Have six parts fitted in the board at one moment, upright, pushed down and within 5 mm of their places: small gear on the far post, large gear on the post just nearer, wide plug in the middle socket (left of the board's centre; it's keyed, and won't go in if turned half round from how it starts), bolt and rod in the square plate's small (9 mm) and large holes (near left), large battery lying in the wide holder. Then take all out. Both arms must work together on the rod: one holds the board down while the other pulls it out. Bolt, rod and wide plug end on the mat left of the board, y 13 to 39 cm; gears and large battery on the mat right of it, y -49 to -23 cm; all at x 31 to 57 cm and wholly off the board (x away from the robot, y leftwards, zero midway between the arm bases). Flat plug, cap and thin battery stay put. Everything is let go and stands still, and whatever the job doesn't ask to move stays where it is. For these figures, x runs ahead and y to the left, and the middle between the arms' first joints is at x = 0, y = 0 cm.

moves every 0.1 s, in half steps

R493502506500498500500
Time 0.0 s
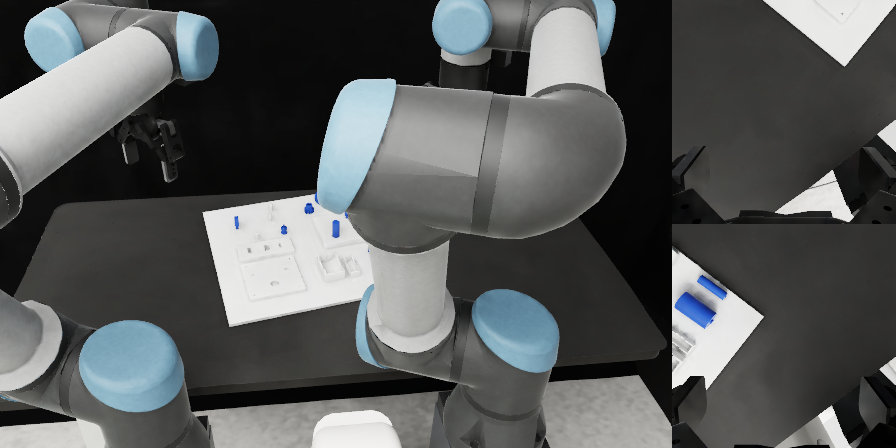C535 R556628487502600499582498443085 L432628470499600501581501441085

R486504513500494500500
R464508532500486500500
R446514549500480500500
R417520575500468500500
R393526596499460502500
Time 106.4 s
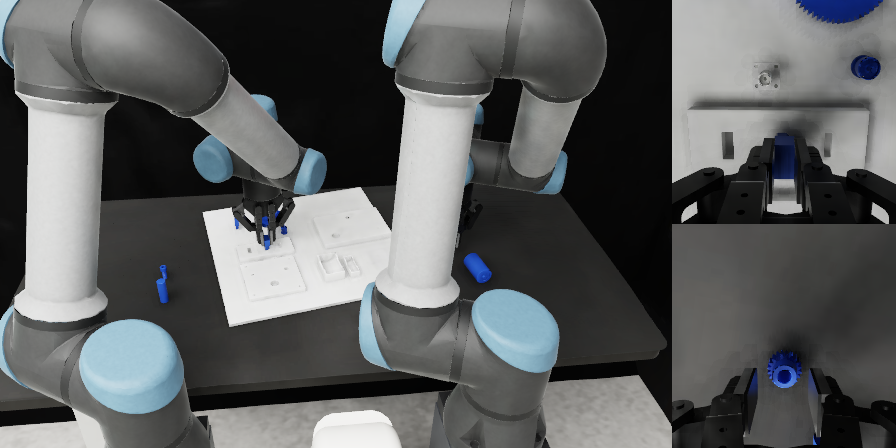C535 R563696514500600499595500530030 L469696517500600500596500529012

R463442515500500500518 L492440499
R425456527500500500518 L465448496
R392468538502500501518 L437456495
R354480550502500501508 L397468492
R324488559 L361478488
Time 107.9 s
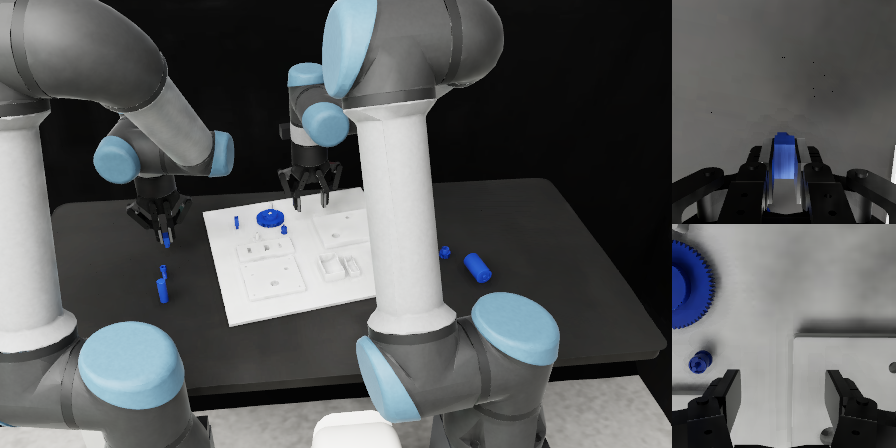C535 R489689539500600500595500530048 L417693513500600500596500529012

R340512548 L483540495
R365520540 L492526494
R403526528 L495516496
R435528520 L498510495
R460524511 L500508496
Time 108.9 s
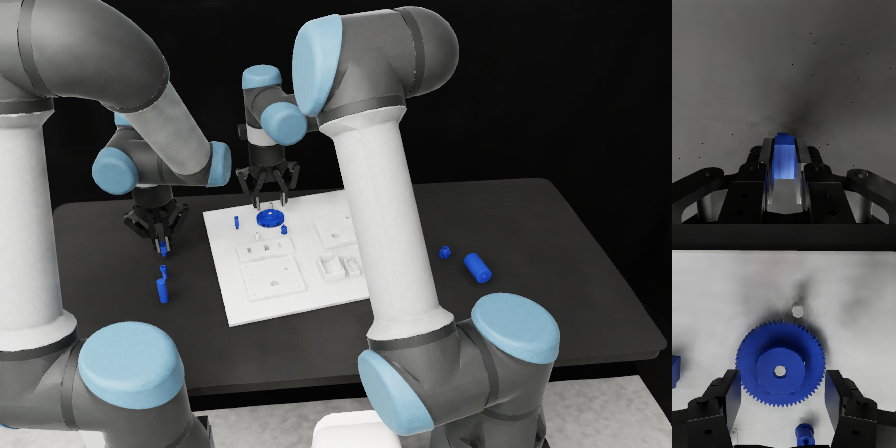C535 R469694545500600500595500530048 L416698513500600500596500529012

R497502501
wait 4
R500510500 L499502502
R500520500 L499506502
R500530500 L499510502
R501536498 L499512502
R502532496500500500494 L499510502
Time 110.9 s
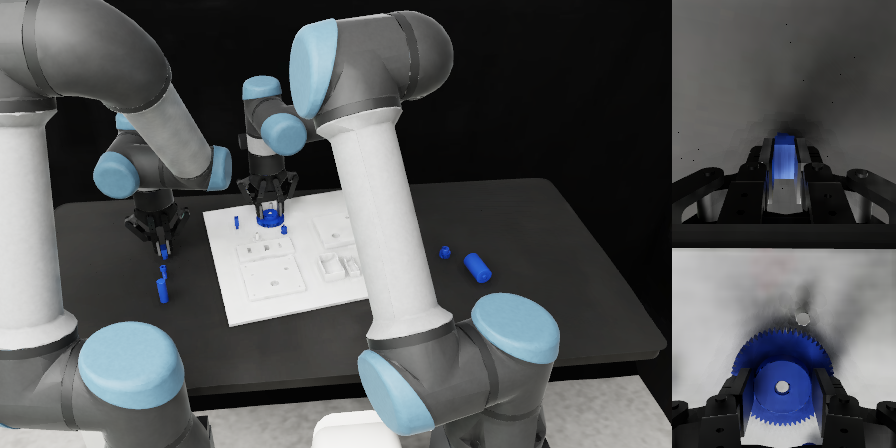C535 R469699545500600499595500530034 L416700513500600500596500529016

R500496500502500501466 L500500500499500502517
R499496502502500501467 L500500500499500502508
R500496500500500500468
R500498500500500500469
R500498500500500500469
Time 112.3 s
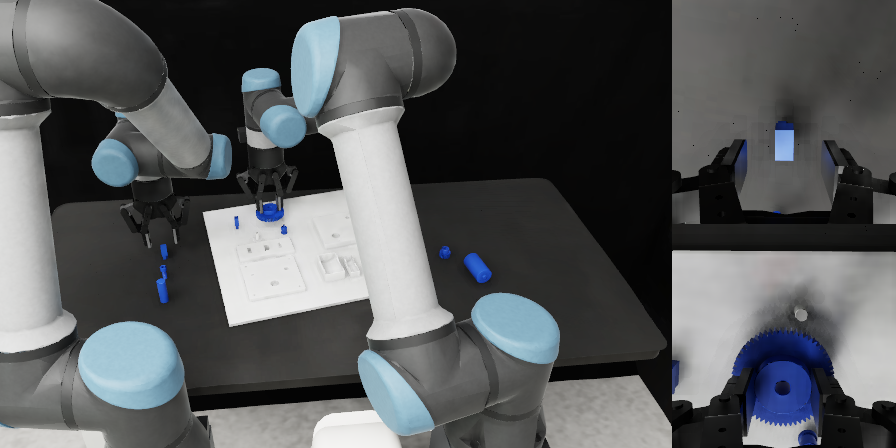C535 R469694545500600499595500530031 L416692512499600499596501529052

R512438498 L505352452500500500540
R526440496 L509352434502500501526
R562452492 L509370430502500501517
R594464488 L509388430502500501516
R636478483 L508416442
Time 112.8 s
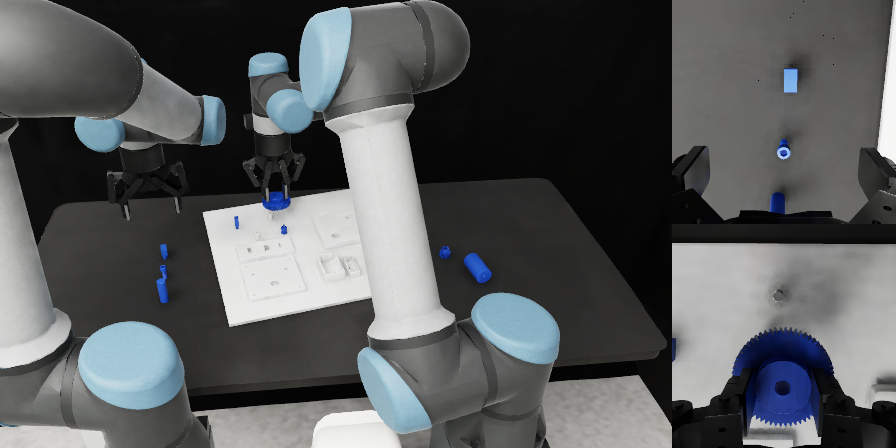C535 R475687544500600499595500530031 L417672504499600499596501529085

R668486479 L505438454
R693492477 L503462468
R707496474 L502478479
R715498471 L501488487
R720498471 L501494492
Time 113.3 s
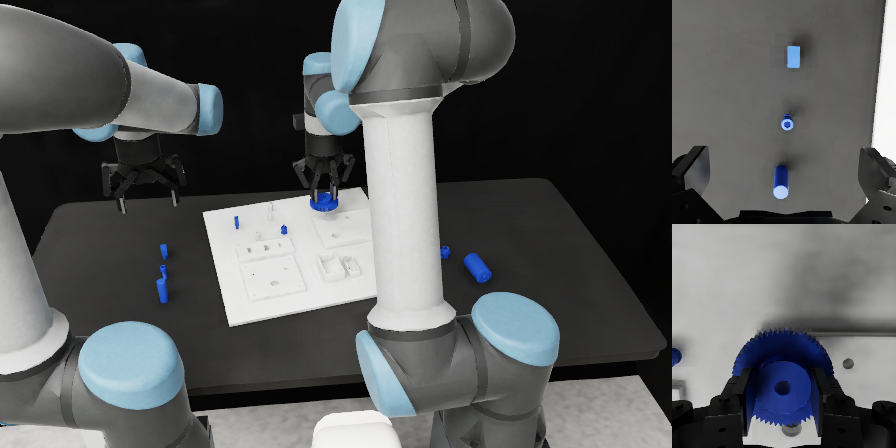C535 R503685541500600499595500530031 L418666500499600500596501529085

R720498469 L501498494
R722498470 L500500496
R722498470 L500500496
R722498470
R711502469
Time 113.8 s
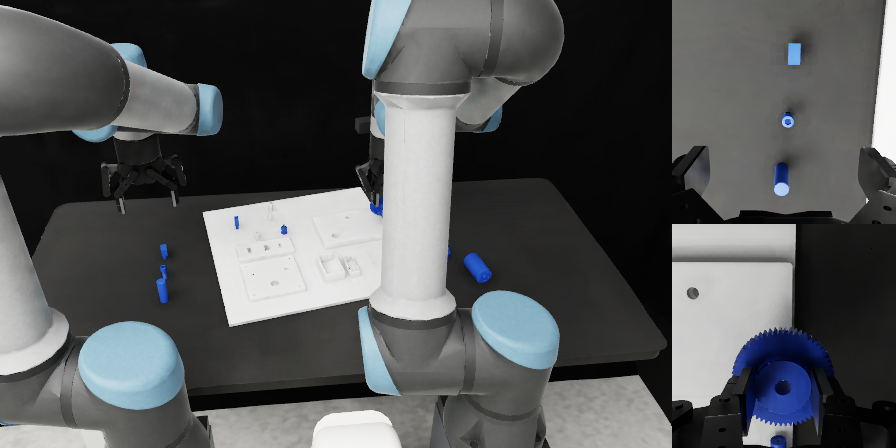C535 R536685536500600499595500530031 L418666499499600500596501529085

R702506472
R670524475
R644542479
R602560485
R570574489
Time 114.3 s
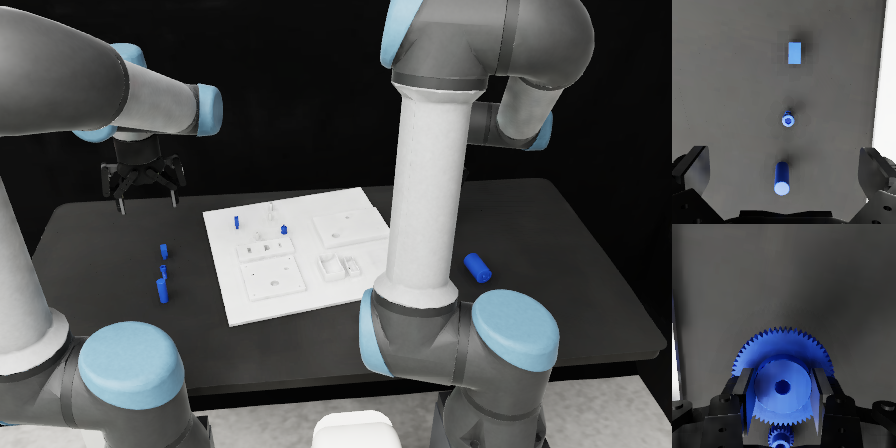C535 R560689533500600500595500530031 L418666499499600500596501529085

R543570492
R526562496
R514544497
R508530497
R505518498
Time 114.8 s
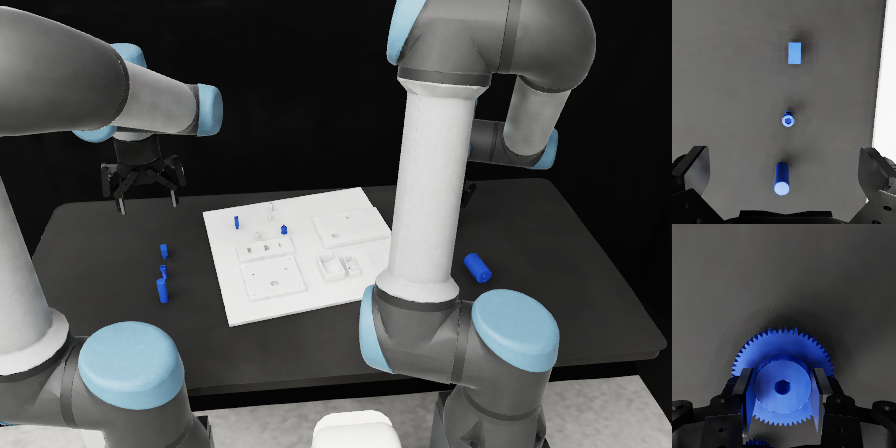C535 R563697533500600500595500530031 L418666499499600500596501529085

R503512497
R503510497
R503508497
R503506497
R503504499
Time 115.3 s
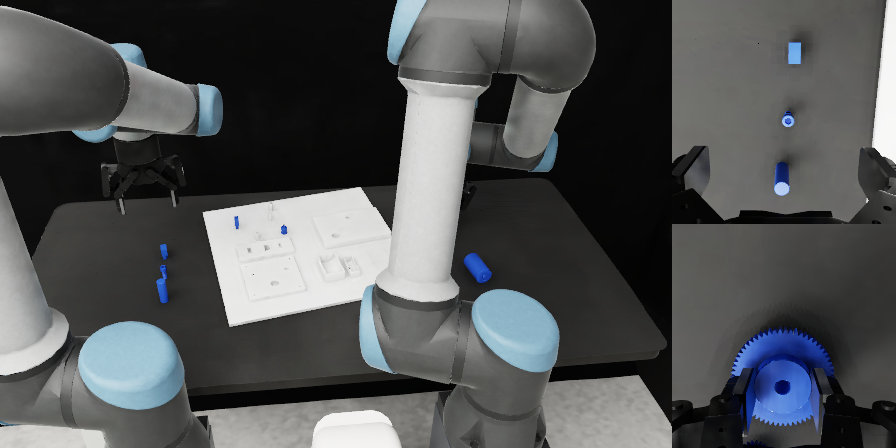C535 R564698532500600500595500530031 L418666499499600500596501529085

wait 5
R500502500
R500506500
R500510500
R500512500
R500512500
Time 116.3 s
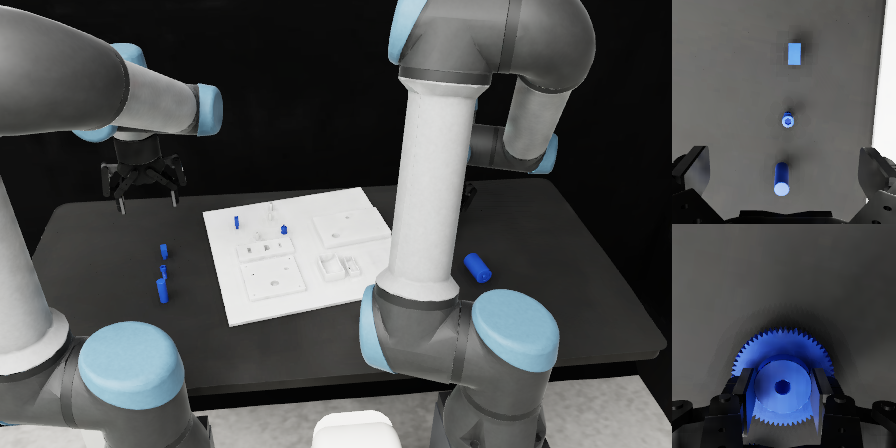C535 R564699532500600499595500530031 L418666499499600500596501529085

R500510500
R500508500
R500506500
R500504500
R498504499
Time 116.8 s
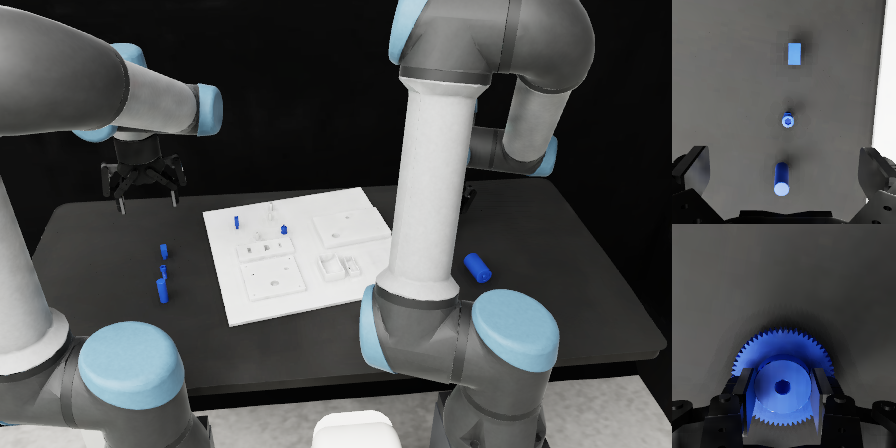C535 R564700532500600499595500530031 L418666499499600500596501529085

hold
R498500499
R498498499500500500517
R500498500500500500517
R500498500500500500517
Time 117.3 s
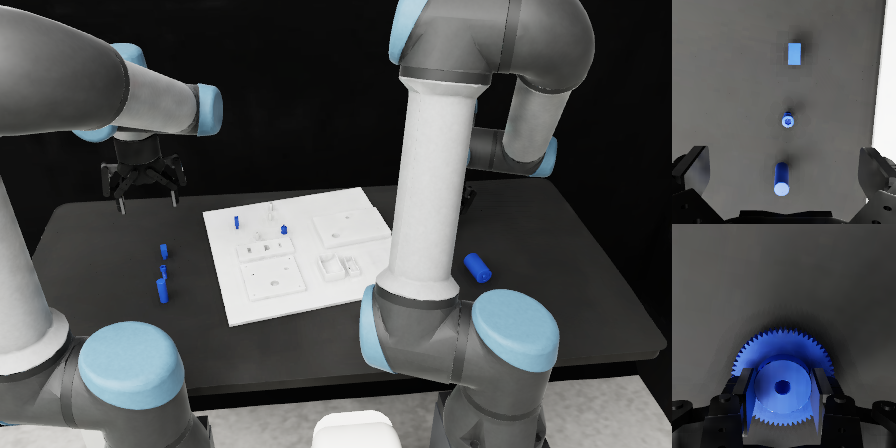C535 R564700532500600499595500530032 L418666499499600500596501529085

R500498500500500500517
R500498500500500500516
hold
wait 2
R500488500
R500478500
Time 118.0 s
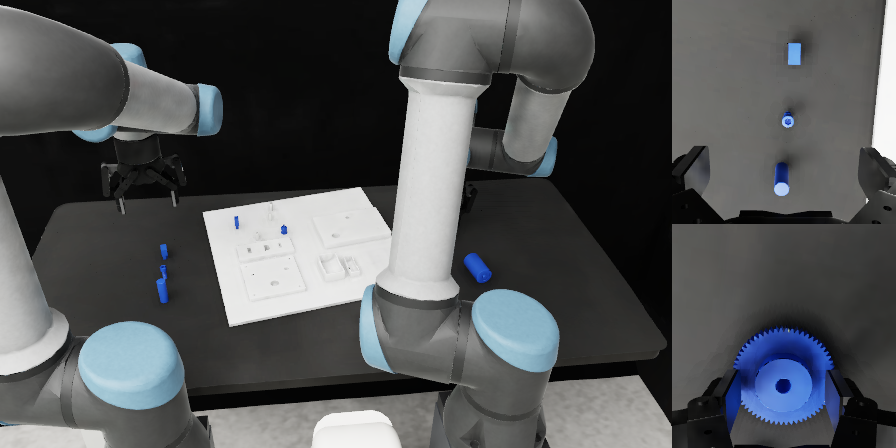C535 R564700532500600499595500530048 L418666499499600500596501529085

R500450500500500500537
R499426502500500500537
R502390490500500500537
R504362476500500500537
R506354455500500500527
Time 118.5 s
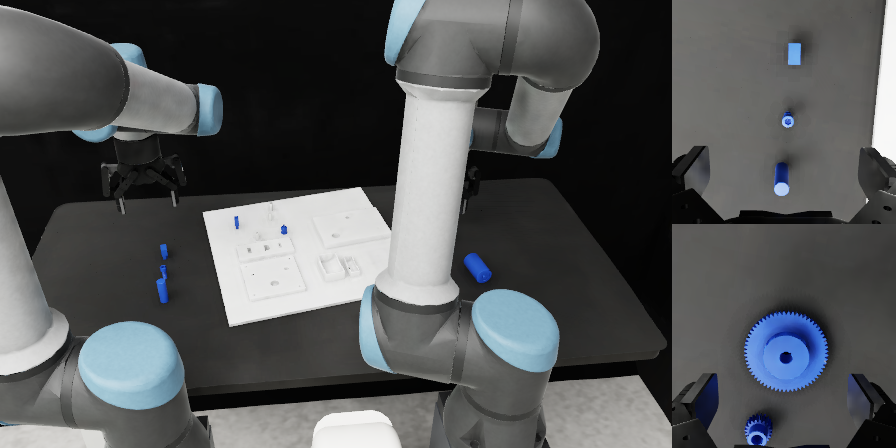C535 R564688531500600499595501530078 L418666499499600500596501529085

R510354437502500501513
R510372430
R510390430
R509420443
R507442457
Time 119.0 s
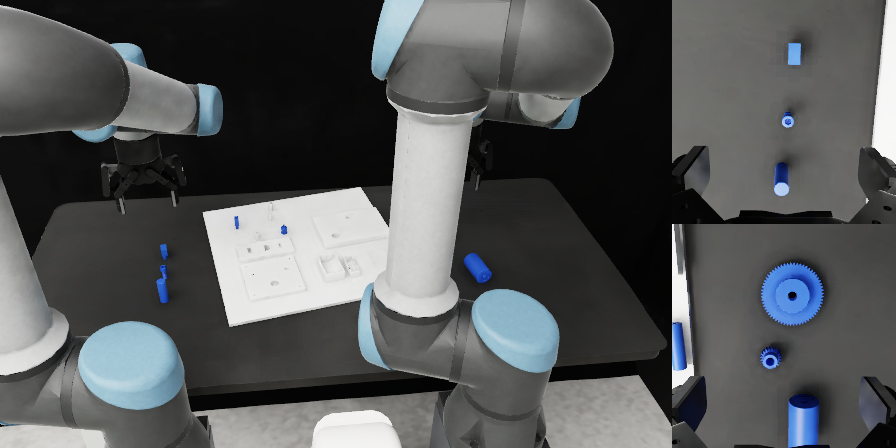C535 R565671522500600499595501530085 L418666499499600500596501529085

R506464472
R503478484
R501488492
R502494496
hold
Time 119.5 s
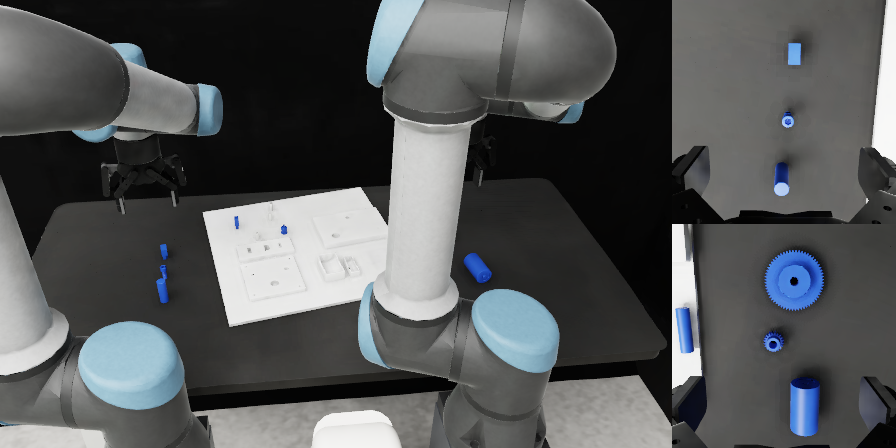C535 R565666519500600499595501530085 L418666499499600500596501529085

hold
hold
hold
hold
hold
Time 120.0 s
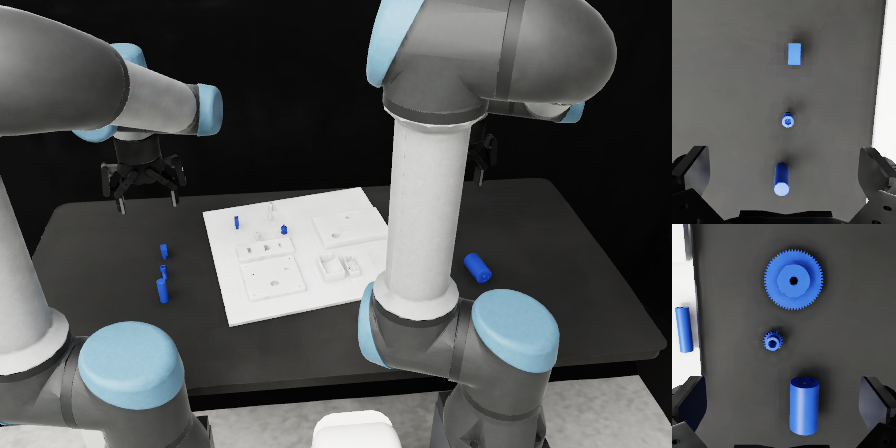C535 R566666519500600500595501530085 L418666499499600500596501529085

hold
hold
hold
hold
hold
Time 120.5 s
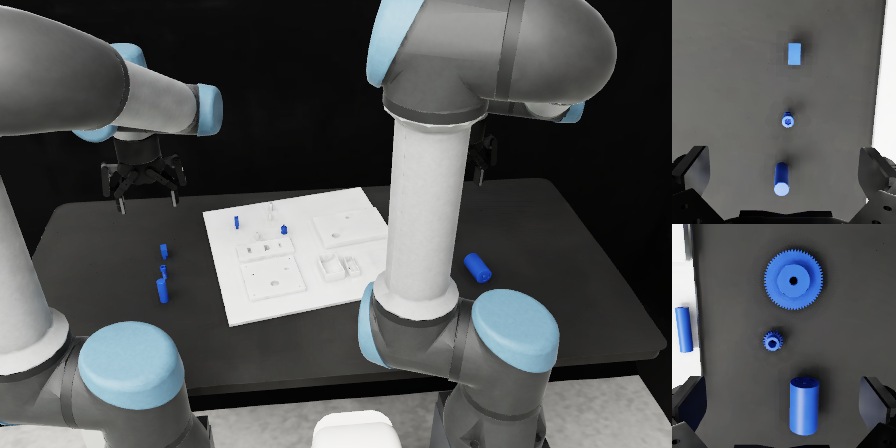C535 R566666519500600500595501530085 L418666499499600500596501529085

hold
hold
hold
hold
hold
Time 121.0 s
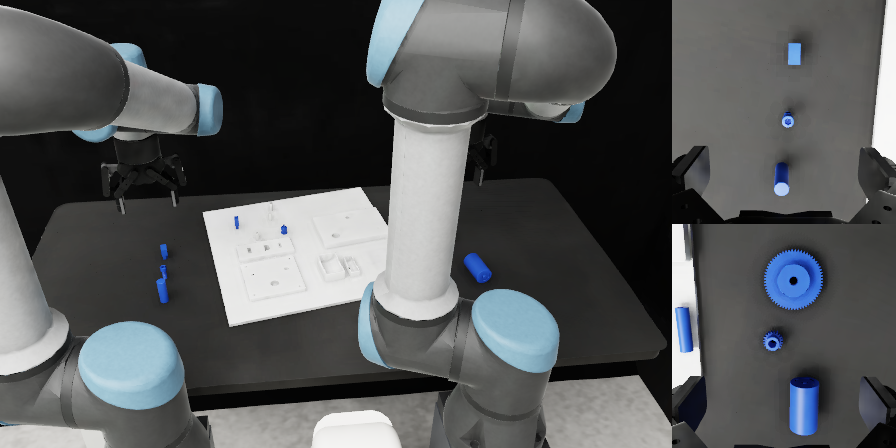C535 R566666519500600500595501530085 L418666499499600500596501529085

done
